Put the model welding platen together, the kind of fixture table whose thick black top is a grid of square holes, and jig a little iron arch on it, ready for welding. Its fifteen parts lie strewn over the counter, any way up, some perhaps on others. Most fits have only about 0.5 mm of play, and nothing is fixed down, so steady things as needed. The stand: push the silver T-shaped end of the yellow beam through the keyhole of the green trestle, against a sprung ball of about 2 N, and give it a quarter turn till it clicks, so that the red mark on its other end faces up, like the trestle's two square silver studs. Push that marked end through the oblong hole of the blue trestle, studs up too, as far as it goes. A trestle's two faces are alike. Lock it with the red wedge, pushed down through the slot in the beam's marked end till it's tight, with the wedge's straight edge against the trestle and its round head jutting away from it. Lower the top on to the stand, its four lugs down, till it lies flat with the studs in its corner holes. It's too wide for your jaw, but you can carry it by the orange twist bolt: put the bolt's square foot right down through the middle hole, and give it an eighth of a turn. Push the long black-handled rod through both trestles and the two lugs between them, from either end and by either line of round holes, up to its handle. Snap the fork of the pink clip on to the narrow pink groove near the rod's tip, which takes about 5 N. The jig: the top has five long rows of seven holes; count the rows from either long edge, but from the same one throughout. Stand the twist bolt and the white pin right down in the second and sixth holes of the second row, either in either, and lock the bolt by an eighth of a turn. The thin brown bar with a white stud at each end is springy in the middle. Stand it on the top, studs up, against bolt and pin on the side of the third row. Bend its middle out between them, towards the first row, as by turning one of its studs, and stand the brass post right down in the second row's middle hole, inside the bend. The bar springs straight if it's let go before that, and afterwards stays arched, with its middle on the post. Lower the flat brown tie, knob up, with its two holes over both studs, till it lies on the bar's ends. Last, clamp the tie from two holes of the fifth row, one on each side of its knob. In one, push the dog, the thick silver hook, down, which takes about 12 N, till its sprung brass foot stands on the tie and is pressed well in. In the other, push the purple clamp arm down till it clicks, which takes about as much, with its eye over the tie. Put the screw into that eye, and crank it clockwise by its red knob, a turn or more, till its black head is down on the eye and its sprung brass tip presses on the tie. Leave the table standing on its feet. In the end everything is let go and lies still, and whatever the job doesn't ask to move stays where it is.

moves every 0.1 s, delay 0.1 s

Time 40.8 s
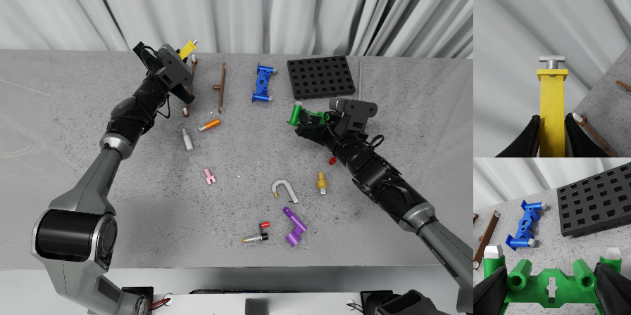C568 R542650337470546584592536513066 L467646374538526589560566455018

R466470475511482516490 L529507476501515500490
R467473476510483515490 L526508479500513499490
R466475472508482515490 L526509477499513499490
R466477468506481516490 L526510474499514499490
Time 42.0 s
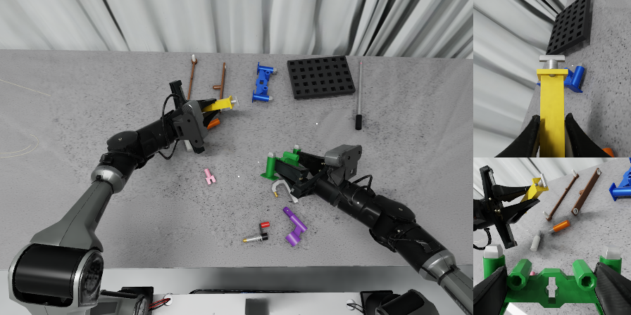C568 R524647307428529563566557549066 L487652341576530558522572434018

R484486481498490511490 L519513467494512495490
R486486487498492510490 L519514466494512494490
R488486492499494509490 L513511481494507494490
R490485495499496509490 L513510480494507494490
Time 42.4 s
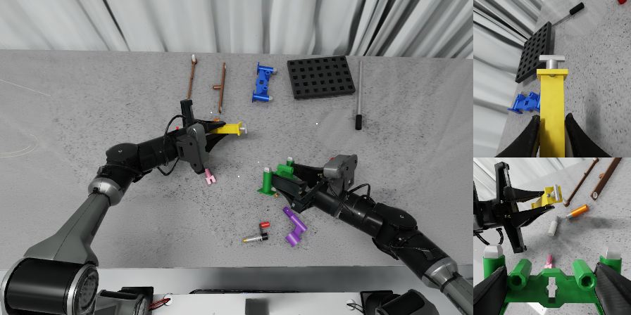C568 R522648302423528557560560553066 L492654327584531544510571431018

R491485498500497508490 L513510476493508494490
R491485499500497508490 L514512469492510493490
R491485500499497508490 L512510480493506493490
R491485500499497508490 L512508483493505493490
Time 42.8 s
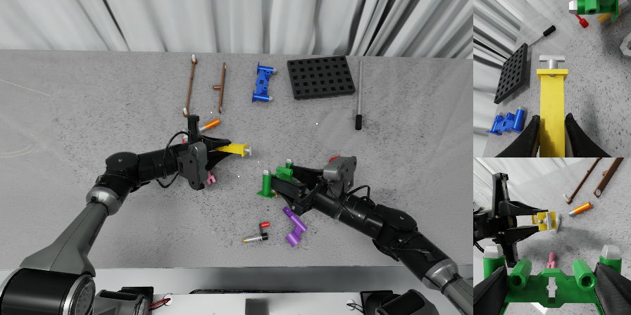C568 R522647301422527556560560553066 L495656316589532531500570429018

R492486501499498508490 L512506486493504493490
R495489502500499506490 L512506485492504493490
R497494503500500503490 L512506487492503493490
R499498502 L509506495492500493490
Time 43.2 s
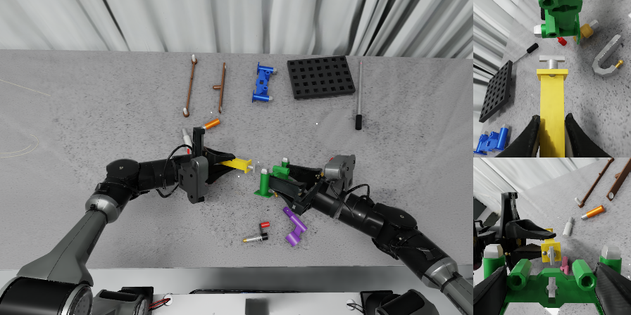C568 R520644301419522555554564554066 L497656308592532523494570428018

L510504500492498493490
L511503502492497493490
L512502503492497493490
L511503505492496493490
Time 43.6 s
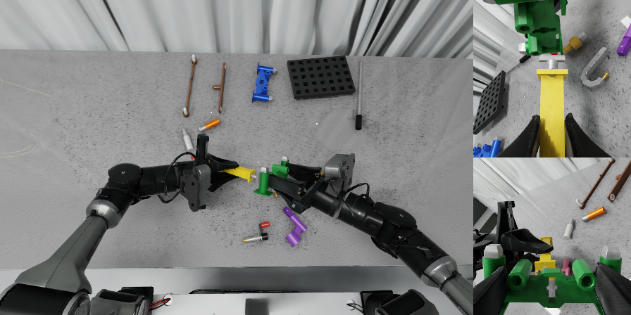C568 R520644301419522555555564554066 L499655304593532520491570429018

L510503507491496494490
L508504509491495494490
L508503511491494494490
L508503512492494494490
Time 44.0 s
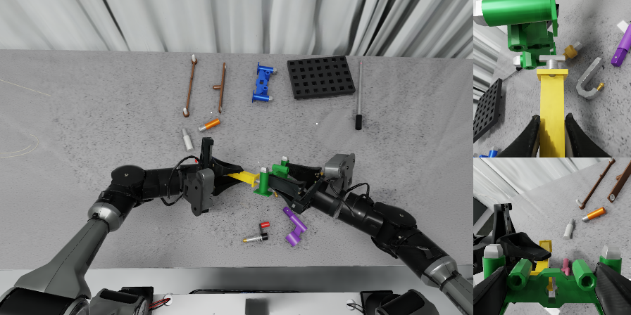C568 R520644301419522555555564554066 L501655302593532518490570429018

L507504513491493494490
L505505515491493494490
L504505515491493494490
L504505516492493494490
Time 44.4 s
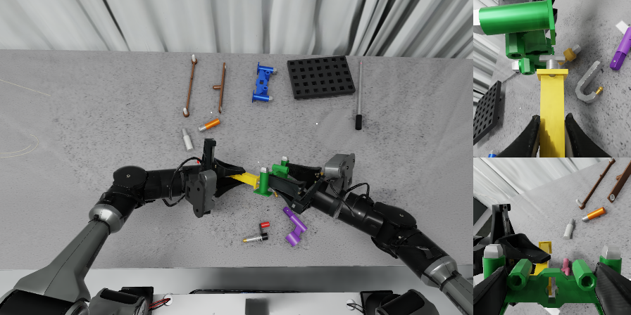C568 R520644301419522555555564554066 L502654301593532517490569429018

L504505516492493494490
L504505516492493494490
L503504514492494494490
L502502511494495495490
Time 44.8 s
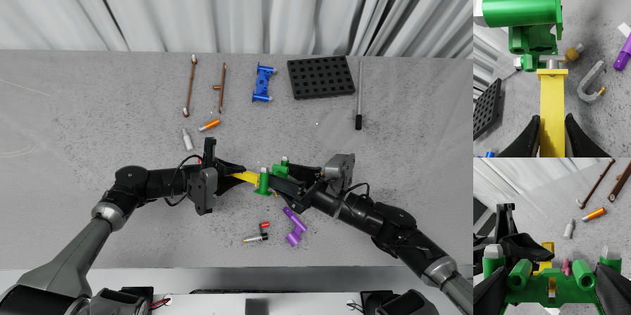C568 R520644301419522555555564554066 L502656304593531519494566425018

L501499507497497497490
L501498503
L501498501
hold
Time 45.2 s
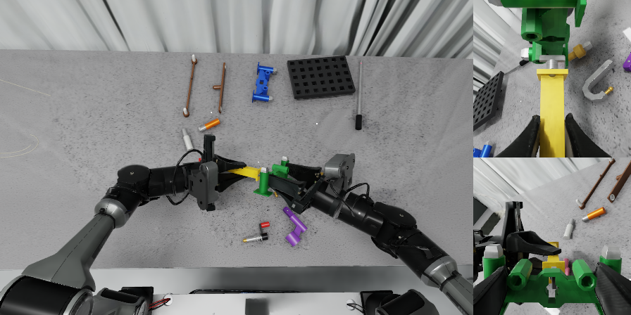C568 R520644301419522555555564554066 L503656305593529521498564423018

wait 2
L502497498500501500490
L505496497499502501490
L506495497499503501490
L505496497499503501490
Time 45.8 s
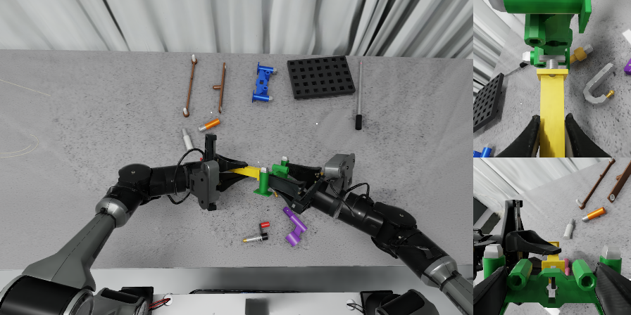C568 R520644301419522555555564554066 L504655305594529520497563423018

L502498497
L501500497
L501500498
L501500498
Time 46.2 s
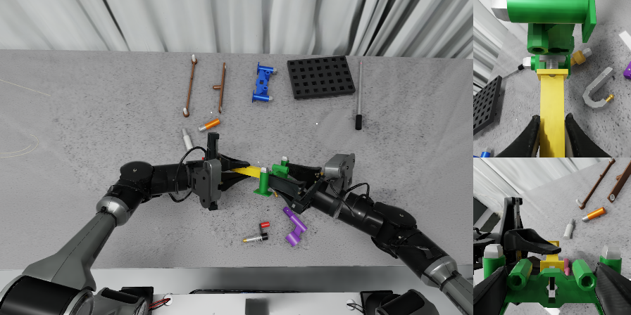C568 R520644301419522555555564554066 L504654305594529519496563422018

hold
hold
hold
hold
hold
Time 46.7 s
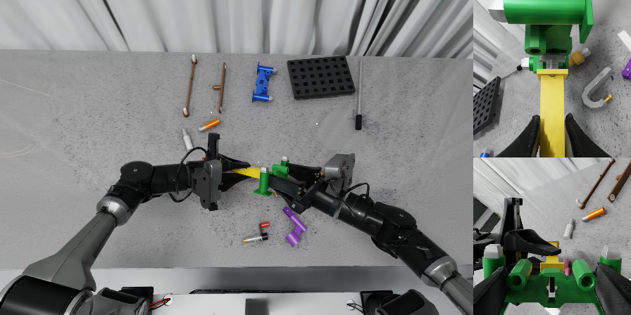C568 R520644301419522555555564554066 L505654305594530518495563422018

hold
L501498499
L503498498
L504497498
L504497499
L503497500
